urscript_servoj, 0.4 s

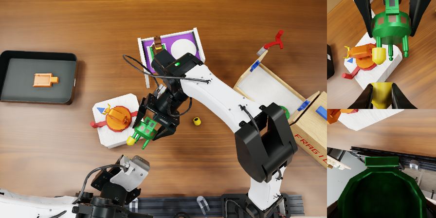R joints 36 115 89 -71 -51 51, 206 70 152, -53 58 -62, -44 -81 -38, 64. L joints -98 52 42 -79 -53 -58, 116 121 189, 79 -14 -60, -46 -78 -42, 20. Camera 29 22 903, 30 0 -95, -1 -100 0
servoj([0.6355, 1.9998, 1.5582, -1.2337, -0.8852, 0.8966]) # right
rq_move(84) # right
servoj([-1.7133, 0.9049, 0.7296, -1.3810, -0.9333, -1.0151]) # left
rq_move(203) # left

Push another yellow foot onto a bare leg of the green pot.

rq_move(117) # right
servoj([-1.7928, 0.9459, 0.5358, -1.1790, -1.0374, -1.0768]) # left
rq_move(237) # left
